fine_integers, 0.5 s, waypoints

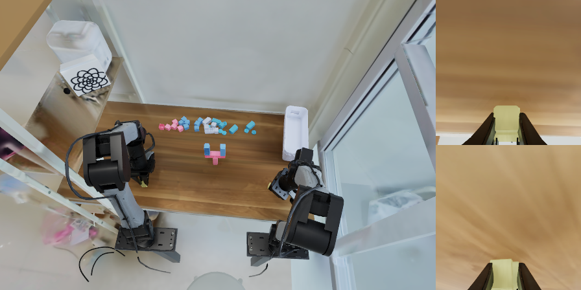R 211 -226 20, 18 32 -93, -84 55 3, 19. L 206 275 23, -41 -3 -91, 4 -100 1, 18. Camera -138 -39 943, 49 3 -87, 5 -100 -1
21053,-22587,1980,-13329,24766,2908,1922,20580,27548,2340,30526,621,-6638,1818

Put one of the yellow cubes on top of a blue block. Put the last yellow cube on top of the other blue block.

24437,-18849,11987,-15324,23375,2815,1310,24312,21891,12285,28971,7510,-5726,1370
